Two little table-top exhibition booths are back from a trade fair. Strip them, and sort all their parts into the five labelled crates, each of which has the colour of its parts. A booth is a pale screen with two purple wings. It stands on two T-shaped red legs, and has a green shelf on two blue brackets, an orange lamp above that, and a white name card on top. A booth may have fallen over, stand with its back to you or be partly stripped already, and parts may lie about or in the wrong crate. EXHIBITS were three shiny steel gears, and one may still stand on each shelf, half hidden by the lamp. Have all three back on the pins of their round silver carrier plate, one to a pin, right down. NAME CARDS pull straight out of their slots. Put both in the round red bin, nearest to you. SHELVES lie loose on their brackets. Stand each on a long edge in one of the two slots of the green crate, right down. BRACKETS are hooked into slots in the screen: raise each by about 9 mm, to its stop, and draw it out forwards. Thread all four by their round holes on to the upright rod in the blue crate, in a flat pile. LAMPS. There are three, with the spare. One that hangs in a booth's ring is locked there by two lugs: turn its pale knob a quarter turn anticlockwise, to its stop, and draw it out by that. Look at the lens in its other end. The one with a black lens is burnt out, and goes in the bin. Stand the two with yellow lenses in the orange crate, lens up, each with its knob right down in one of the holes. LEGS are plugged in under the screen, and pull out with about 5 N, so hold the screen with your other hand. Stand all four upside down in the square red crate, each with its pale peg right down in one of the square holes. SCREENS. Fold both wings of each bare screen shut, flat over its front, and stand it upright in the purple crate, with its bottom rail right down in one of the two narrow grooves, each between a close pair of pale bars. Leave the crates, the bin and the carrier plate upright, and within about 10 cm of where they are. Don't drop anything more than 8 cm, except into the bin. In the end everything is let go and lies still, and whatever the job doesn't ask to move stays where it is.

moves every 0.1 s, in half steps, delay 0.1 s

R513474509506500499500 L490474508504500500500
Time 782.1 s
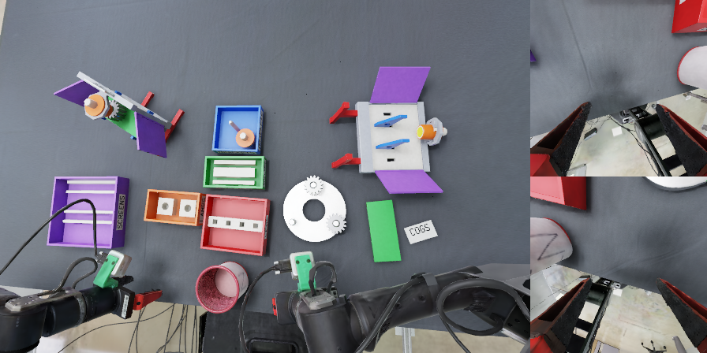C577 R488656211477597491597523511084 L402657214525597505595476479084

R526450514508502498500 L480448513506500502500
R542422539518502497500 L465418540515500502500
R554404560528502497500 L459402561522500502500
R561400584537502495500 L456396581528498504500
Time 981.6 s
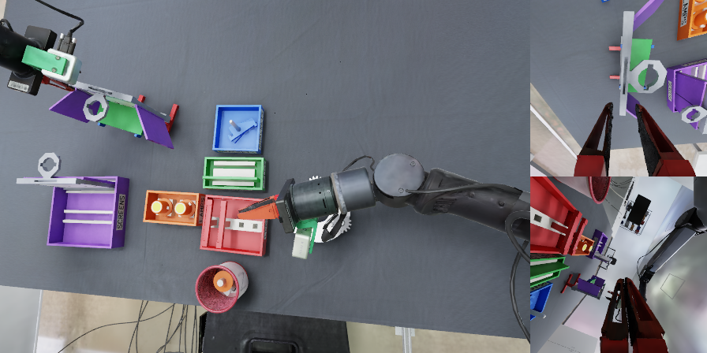C577 R467617253403513480496409459000 L386615317502600504470504405028

L492492502
L492492502
L492492502
L494494501
L494496501
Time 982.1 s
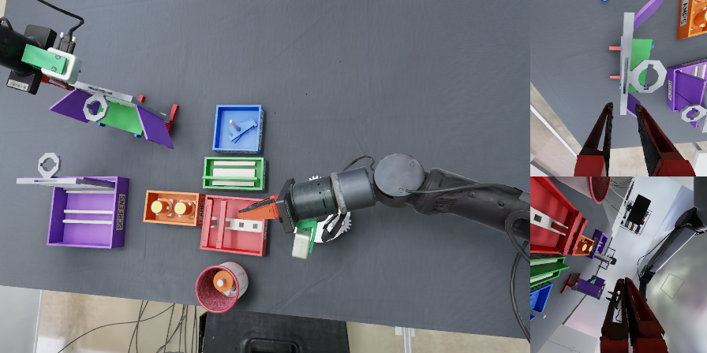C577 R467617253403513480496409459000 L385615317501600504470504405028

L496498500
hold
hold
hold
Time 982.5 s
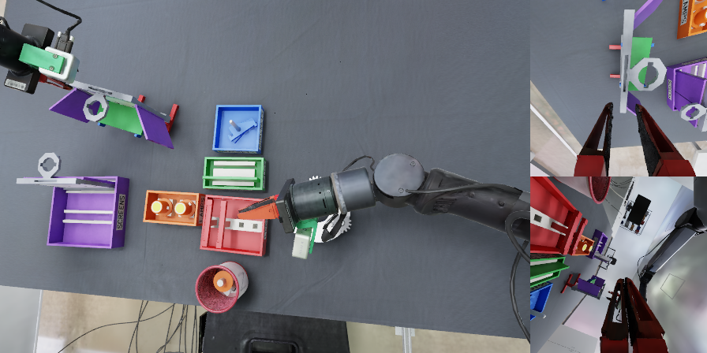C577 R467617253403513480496409459000 L384614317501600504470504405028

hold
L502518501
L503538499
L504552498
L503562495
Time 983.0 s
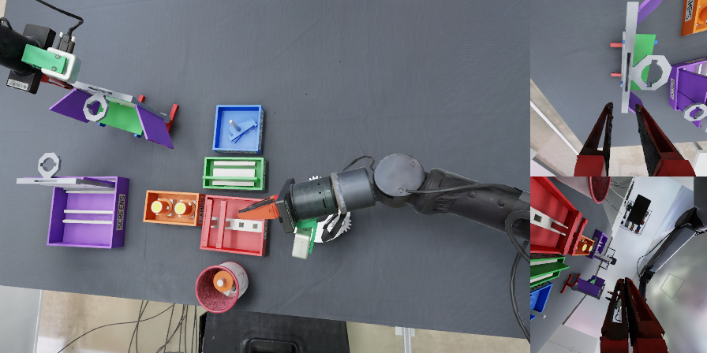C577 R467617253403513480496409459000 L384619318500600505470505405028

L503550495
L504536498
L504520498
L506512499
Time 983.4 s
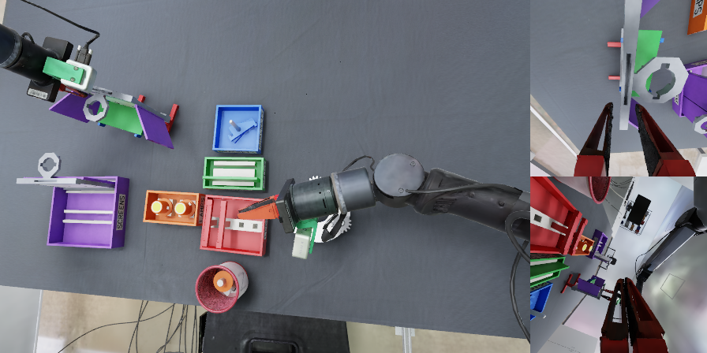C577 R467617253403513480496409459000 L384624318500600504470504405028

L506508499499502497471
L506508499499502497471
L504508498498500499485
L504508498498500499489
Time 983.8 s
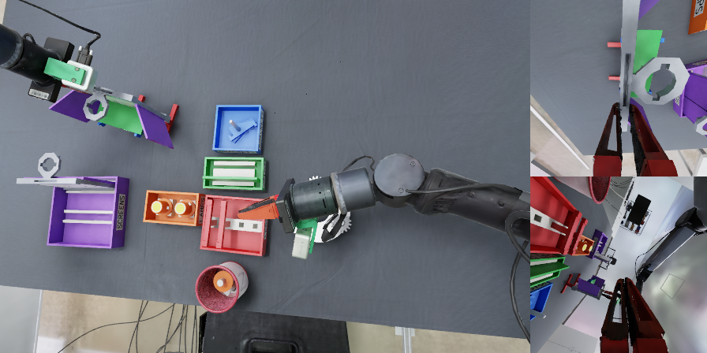C577 R467617253403513480496409459000 L384624318501600505470505405012

L504506498498500499489
L504506498498500499489
L503506499
L501506498
L502506497
L502506497
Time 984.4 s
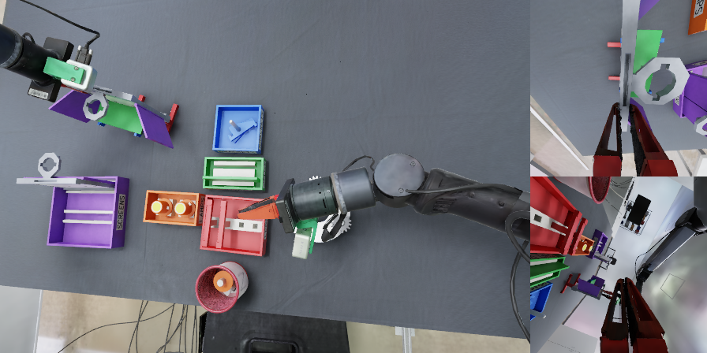C577 R467617253403513480496409459000 L384624318501600504470504405012

L501506498
L502506497
L501506498
L501504498
L501504498498500499514
L501504498498500499509
L499504497500500500505
L501488506
L498486506
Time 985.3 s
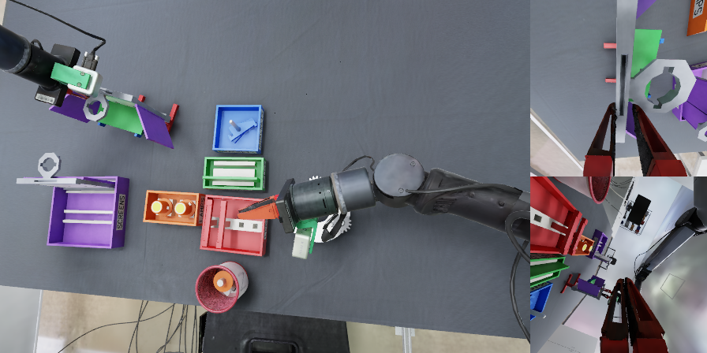C577 R467617253403513480496409459000 L384628317502600502470503405020

L498486506
L500494504
L499500502
L500504500
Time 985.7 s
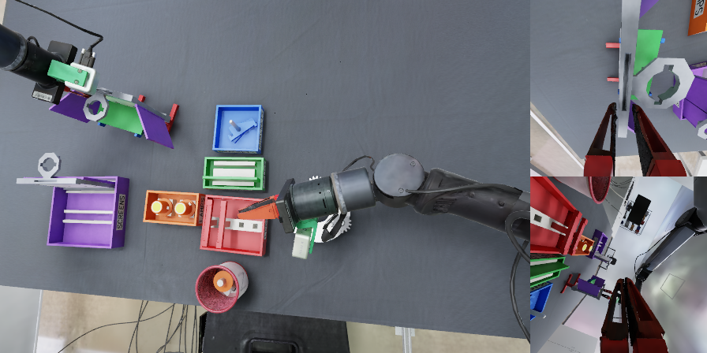C577 R467617253403513480496409459000 L384626317502600503470504405020

L500504500
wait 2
L500502500500500500480
L500502500500500500480
L500502500500500500489
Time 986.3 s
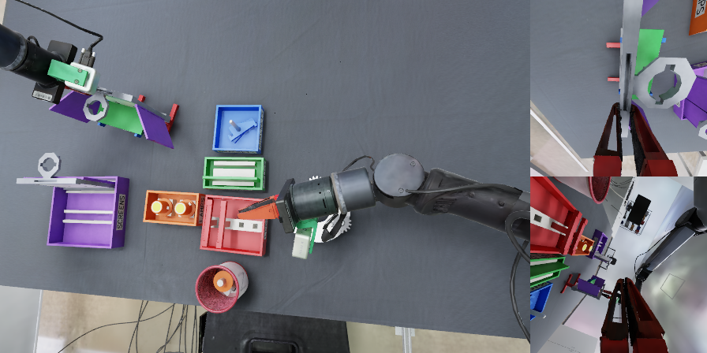C577 R467617253403513480496409459000 L384626318502600504470504405012

L500502500500500500489
L500500500500500500489
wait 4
R487498506518498505522 L497476498
R474496512537496509522 L495450497500498500490
R461494520555494514515 L502434482499478497490
R447492521570492516500 L508422469500458496490
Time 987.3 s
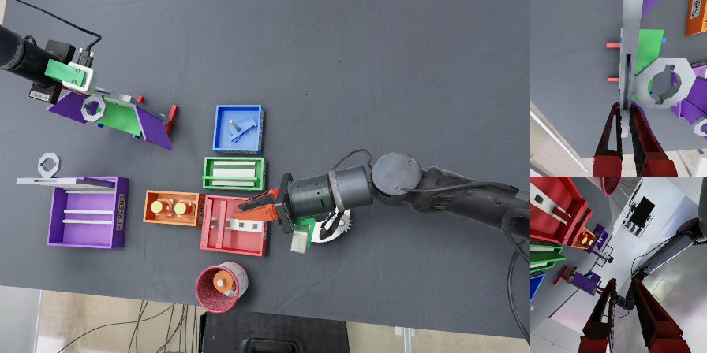C577 R465617255402512482502423436021 L384622316501600503477503403012

R441492522575490519500 L515438455500446493490
R439492521575490519500 L517454444498436492490
R438492522574490518500 L515464439495434492490
R439490521575490519500 L515466439495434492490
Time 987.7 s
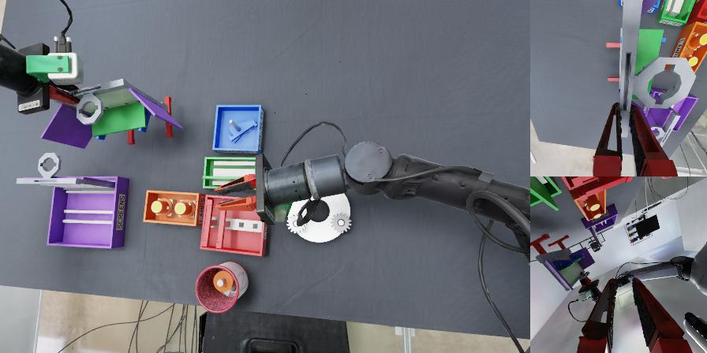C577 R455616260402510482514471405021 L388614305505600502524501403012

R438490522575490519500 L515468439494432494490
R438492522574490518500 L518468438494432494490
R437492521575488519500 L518470438493434496490
R437492521575488519500 L520470439493434496490
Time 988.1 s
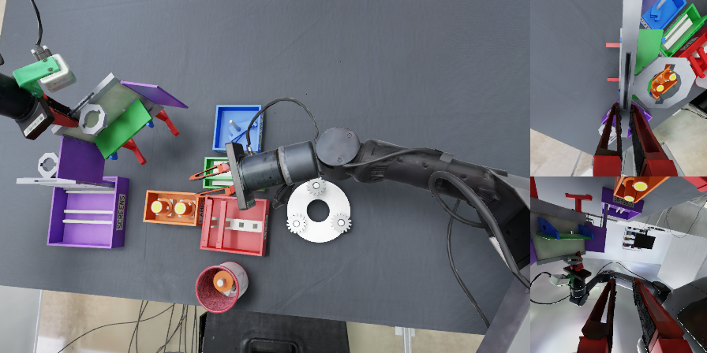C577 R445615265402507481520531407021 L393610292508600500570495429012

R438492520575488519500 L520470439494434498490
R436490519575488519500 L519470441494434498490
R435490520574490518500 L519470441494434498490
R435490520576490518500 L517472440493432500490
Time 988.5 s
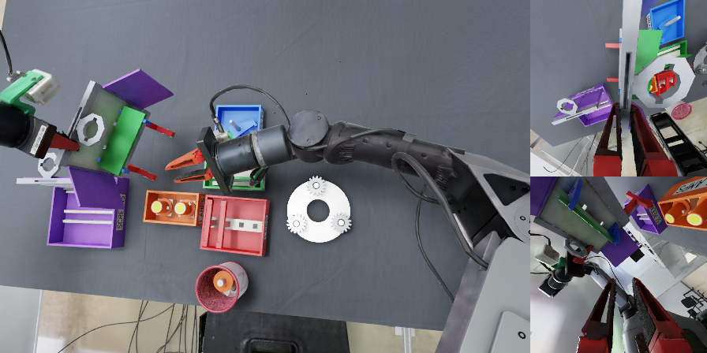C577 R434615271403506479517583447021 L397606278509600498598491481012

R436492519576488518500 L518472438492432502490
R436492519575488517500 L520472439492434502490
R434494510555490514500 L520474442492438502490
R433494500537492509500 L521474445492442505490
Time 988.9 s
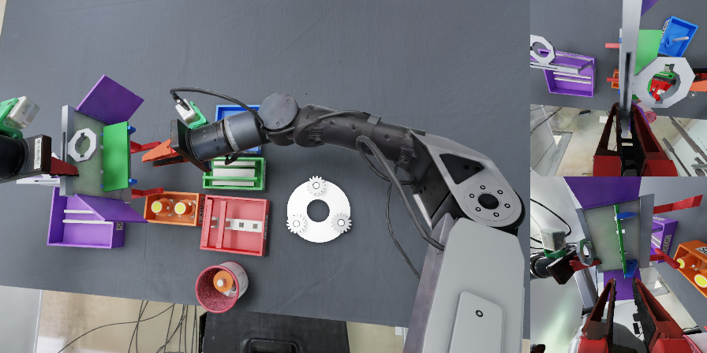C577 R425614275403507476509599488021 L401602267509600496596492526012

R455496493517494506500 L516478456495456504490
R478496493 L512482467498468503490
R492498497 L508488484499484502490
L503492495
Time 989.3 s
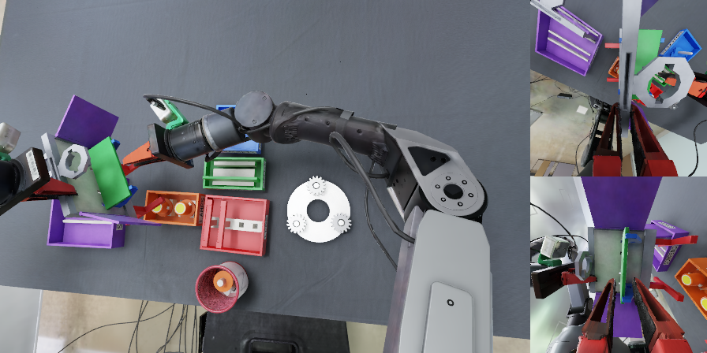C577 R419614274404506474507600496021 L403600260508600495586496551012

L502494501
L500494500
L500494500
L500494500
L500496500
hold
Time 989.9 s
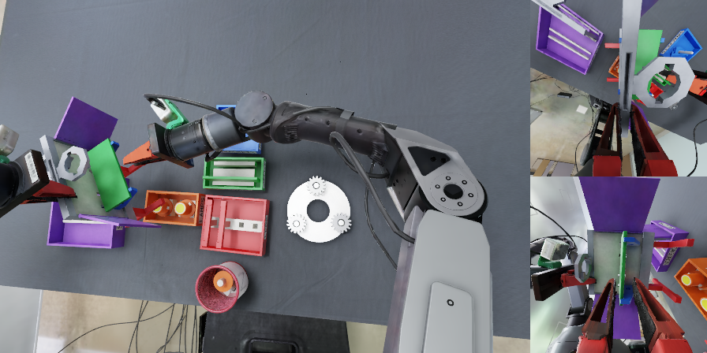C577 R419614274404506474507600496021 L403599260508600495586496550012

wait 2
R474504493497500498500
R448506486495500497500
R437504479
R441500474
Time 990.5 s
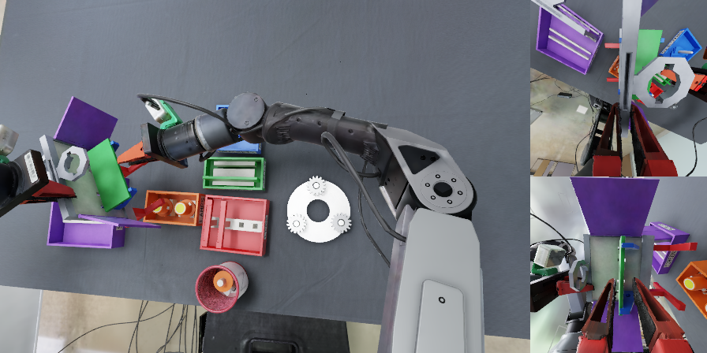C577 R412614274403507475508600495021 L403599260508600495586496550012

R466502483
R485502490
R495502497498500499479
R498502499498500499479
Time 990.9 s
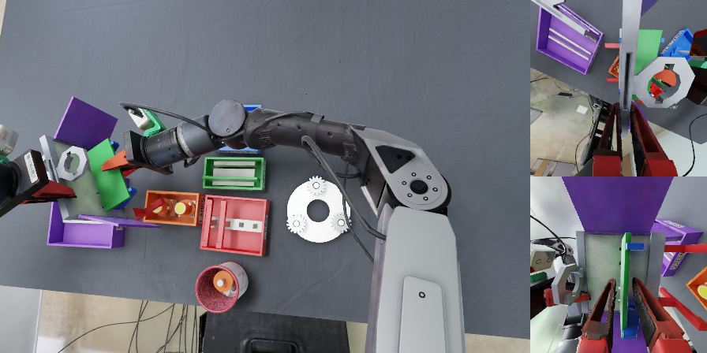C577 R408614272404507474508599494007 L403599260508600495586496550012

R498502499500500500491
R498502499500500500495
R498502499500500500495
R498502499500500500495
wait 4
R499484502
R501468503
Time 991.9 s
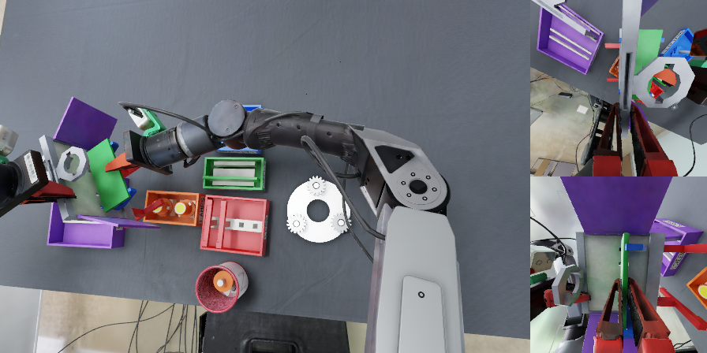C577 R408614272404507474508599494006 L403599260508600495586496550012

R501466506
R502470504
R506480506
R510488506
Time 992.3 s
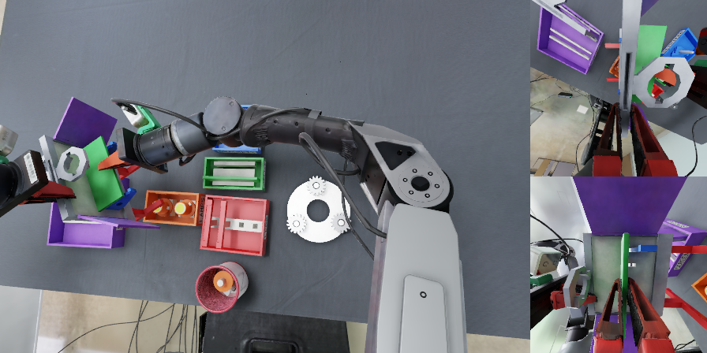C577 R407611272404507474509599494006 L403599260508600495586496550012

R533488519
R555488533
R574488547503500499495
R582490554506500499495
